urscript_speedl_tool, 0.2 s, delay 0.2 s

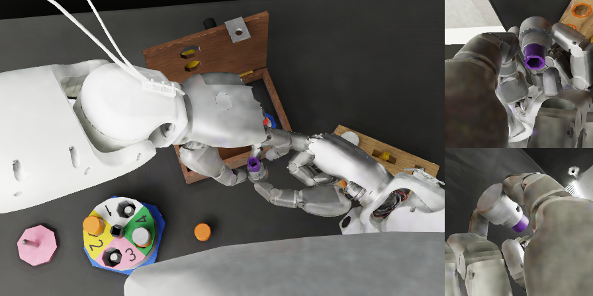R 49 671 154, -94 31 -11, 10 -5 -99, 26, tips -46 -81 195, -45 -114 195, -22 -77 97, -3 -81 91, 17 -86 82. L 40 639 160, 24 95 -18, 81 -9 58, 33, tips -44 81 195, -43 122 196, -17 81 98, 1 83 91, 21 85 83. Camera 899, 0 96 27, 100 0 0

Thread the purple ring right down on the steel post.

speedl(in_tool([0.000, 0.000, 0.000, 0.00, 0.00, 0.00]), a=5) # right
rq_move(255) # right
set_thumb([0.000, 0.000, 0.000]) # right
set_index([0.000, 0.000, 0.000]) # right
set_middle([0.000, 0.000, 0.000]) # right
set_ring([0.000, 0.000, 0.000]) # right
set_little([0.000, 0.000, 0.000]) # right
speedl(in_tool([0.000, -0.001, -0.003, 0.01, -0.01, 0.02]), a=5) # left
rq_move(255) # left
set_thumb([0.029, 0.052, -0.026]) # left
set_index([0.020, -0.056, -0.021]) # left
set_middle([0.000, 0.000, 0.000]) # left
set_ring([0.000, 0.000, 0.000]) # left
set_little([0.000, 0.000, 0.000]) # left
